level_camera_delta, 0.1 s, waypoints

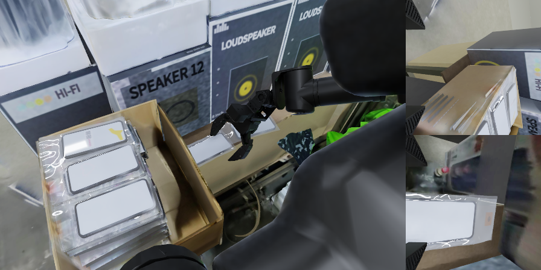R 38 745 524, -55 81 -20, -51 -14 85, 108. L -418 525 49, 2 57 82, 100 -4 1, 108. Camera 778, -2 78 62, 100 2 0

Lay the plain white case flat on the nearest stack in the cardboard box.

R496493527485500501501
